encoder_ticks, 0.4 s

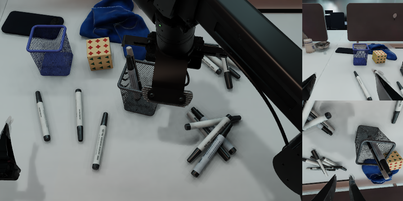R joints 40 123 133 -86 13 -133, 381 -40 173, 27 -2 -96, 16 99 2, 21. L joints 1 2 1 4 2 0, 247 291 159, 100 -3 -1, -3 -100 1, 88. Camera -24 -16 687, 53 3 -85, 1 -100 -2
2498,3444,3562,1069,2196,537,21,2057,2070,2057,2096,2076,2052,88

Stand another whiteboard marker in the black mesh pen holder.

2315,3426,3452,999,1930,551,21,2057,2070,2057,2096,2076,2052,88
